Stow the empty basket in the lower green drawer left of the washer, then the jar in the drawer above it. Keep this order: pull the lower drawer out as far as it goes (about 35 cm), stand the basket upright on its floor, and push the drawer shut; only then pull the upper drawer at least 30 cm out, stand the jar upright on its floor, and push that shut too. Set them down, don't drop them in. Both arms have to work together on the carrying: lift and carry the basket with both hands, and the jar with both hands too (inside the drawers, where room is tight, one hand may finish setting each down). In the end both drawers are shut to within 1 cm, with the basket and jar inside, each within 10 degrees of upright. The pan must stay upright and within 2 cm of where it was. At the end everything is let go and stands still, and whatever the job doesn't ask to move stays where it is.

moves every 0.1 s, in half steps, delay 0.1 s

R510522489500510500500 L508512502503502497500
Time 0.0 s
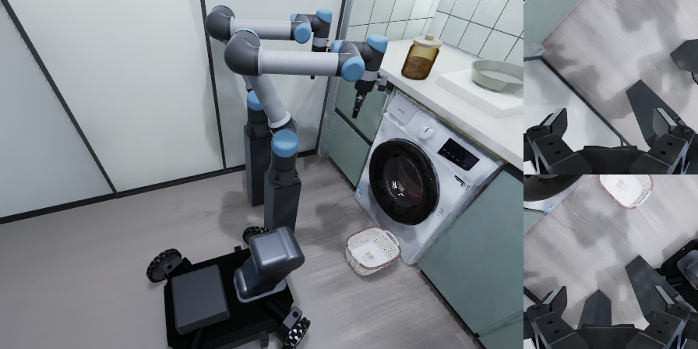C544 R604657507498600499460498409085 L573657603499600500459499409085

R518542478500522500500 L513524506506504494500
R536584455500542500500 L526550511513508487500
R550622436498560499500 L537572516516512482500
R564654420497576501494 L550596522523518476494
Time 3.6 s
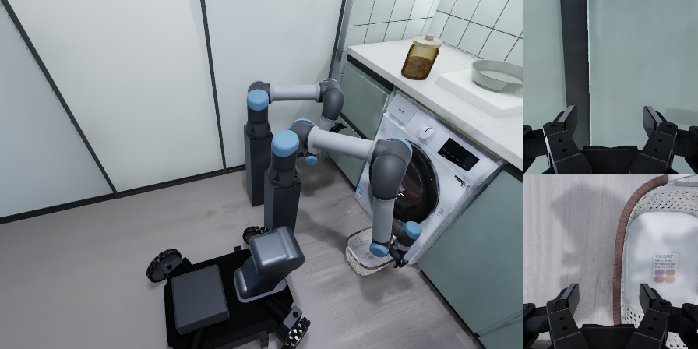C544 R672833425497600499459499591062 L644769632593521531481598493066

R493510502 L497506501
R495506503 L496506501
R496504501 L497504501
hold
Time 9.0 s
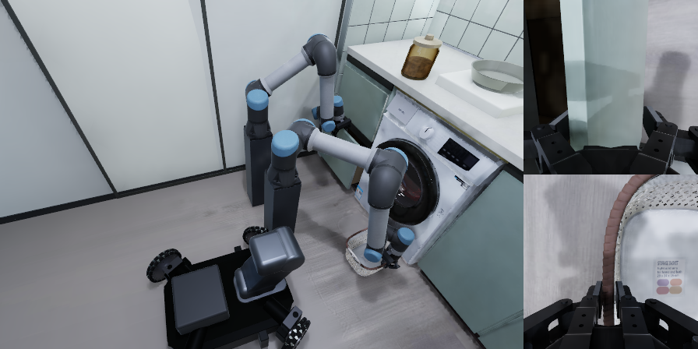C544 R670847427497600500460499591013 L637774629527596509409528470066

L359478454483500551500
L336482447485500546500
L319484441488500538500
L308488438491500527500
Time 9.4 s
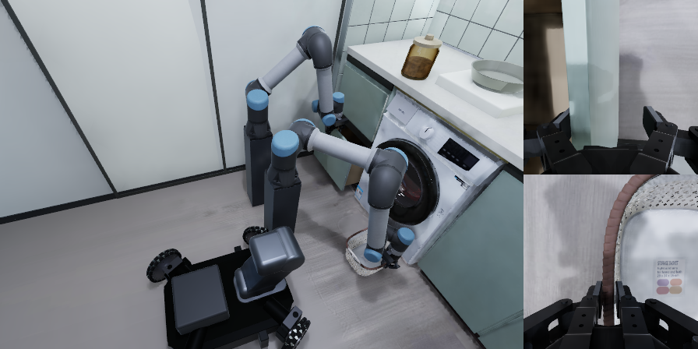C544 R670847427497600500460499591013 L620772624507600502405508469066

L300492435494500517500
L303494434497500510500
L307494435
L320494439
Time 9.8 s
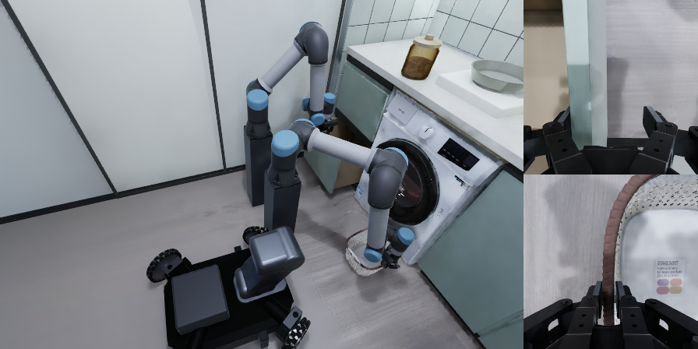C544 R670847427497600500460499591013 L597771616500600500405500469066

L335494444
L357494454
L378494460
L403496468
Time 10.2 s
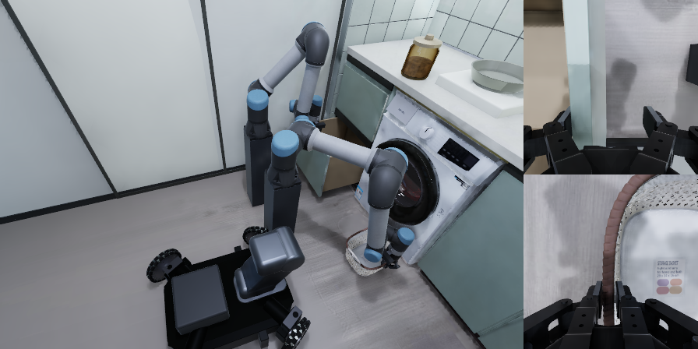C544 R670847426497600500460499591013 L578771610500600500405500469066

L424498475
L444498480
L457498484
L472498489
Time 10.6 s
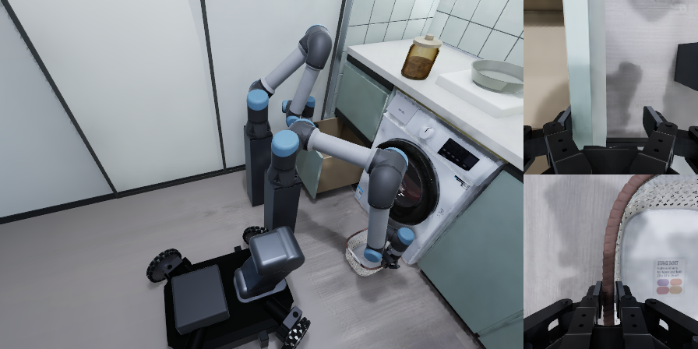C544 R670847426497600500460499591013 L569771607500600500405500469066

L482498492
L489500496
L492500498
L496500499
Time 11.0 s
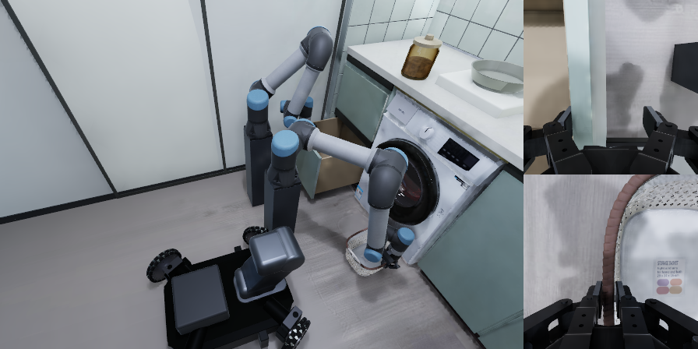C544 R670847426497600500460499591013 L568770607500600500405500469066

L496500499
L496500499
L496500499
L510484503
L525466508
L534424498500504500500
L542386488499506497500
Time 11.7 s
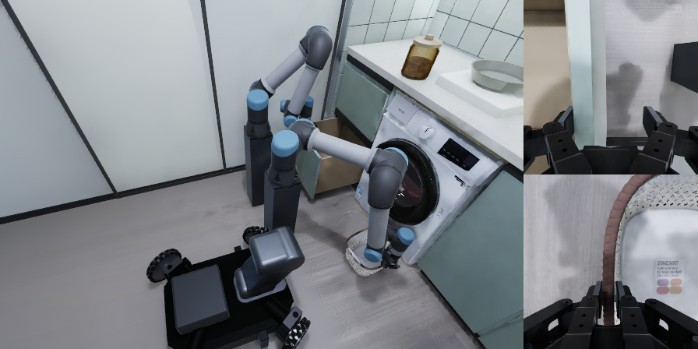C544 R670847426497600500460499591013 L569768607500600500405500469066

L563366447494520494500
L582358411489532490500
L598360378485544487500
L610362357482552484500
